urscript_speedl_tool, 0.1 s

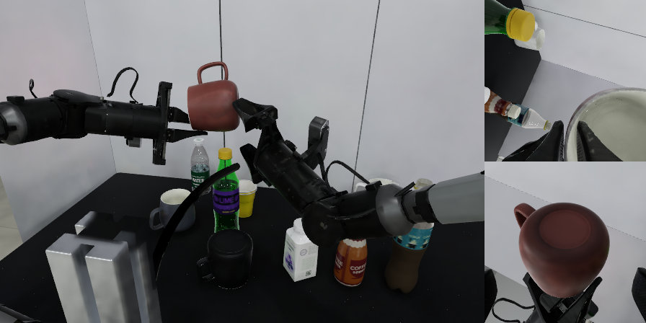R 6 174 529, -53 -32 79, 11 90 43, 99. L -80 189 582, 88 24 41, 10 -94 34, 9. Camera 512, 0 41 91, 100 0 0

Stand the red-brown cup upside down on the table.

speedl(in_tool([0.009, -0.007, 0.069, 0.08, -0.03, 0.07]), a=5) # right
rq_move(1) # right
speedl(in_tool([0.000, 0.000, 0.000, 0.00, 0.00, 0.00]), a=5) # left
rq_move(255) # left
